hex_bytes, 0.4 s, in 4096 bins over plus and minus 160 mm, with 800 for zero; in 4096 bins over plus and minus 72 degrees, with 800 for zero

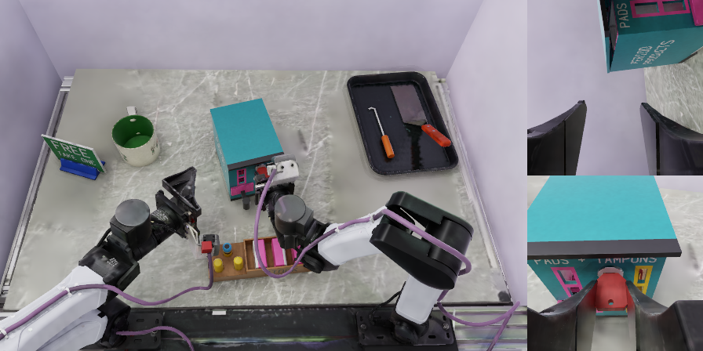R 23 835 489, -30 8 95, 95 2 30, 27. L -127 789 438, 66 22 72, -10 97 -21, 50. Camera 975, 2 87 50, 100 -3 0

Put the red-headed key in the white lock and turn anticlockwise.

7FE82B7FB7EC8008027F198A8829DD7C583C7F674C
